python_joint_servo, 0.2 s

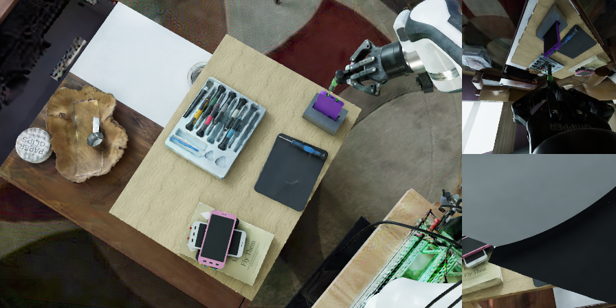R joints -77 18 27 -122 47 123 -129, 452 -322 487, 50 51 -70, -70 71 1, 11. Camera 331 192 1643, 16 -17 -97, -74 -68 0
arm.servo_j([-1.352, 0.322, 0.470, -2.135, 0.822, 2.139, -2.253])
arm.gripper.move(0.011)

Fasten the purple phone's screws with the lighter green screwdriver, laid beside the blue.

arm.servo_j([-1.356, 0.239, 0.482, -2.257, 0.968, 2.256, -2.237])
arm.gripper.move(0.000)
